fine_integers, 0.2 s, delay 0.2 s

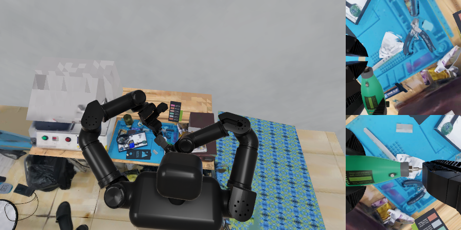R 318 30 87, 45 4 -89, 71 -62 33, 48. L 380 121 126, -18 -25 -95, -54 -79 31, 7. Camera -111 25 1190, 52 2 -85, 8 -100 3
31826,2975,8724,26121,12766,6445,4767,38017,12147,12573,27150,-8418,-1377,668

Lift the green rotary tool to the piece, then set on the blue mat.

31739,2812,8627,26123,12643,6524,231,38206,12421,12817,27167,-8425,-1426,0
